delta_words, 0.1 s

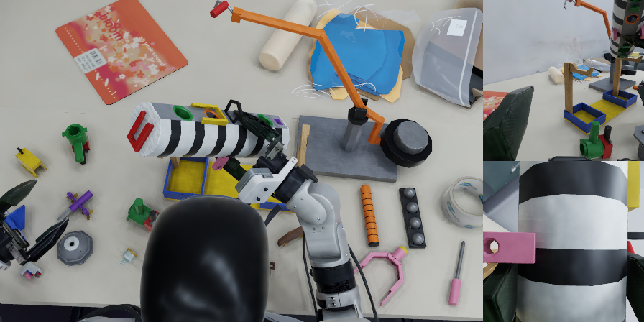R -21 640 417, -77 -26 58, 52 -78 34, 64. L -292 702 331, 71 -20 68, 69 0 -72, 82. Camera 893, 0 87 50, 100 0 0

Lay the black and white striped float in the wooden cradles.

R left 3 up 1 near 11 tipnear 1 ccw 8 tipleft 10 close 41 L right 0 tipaway 0
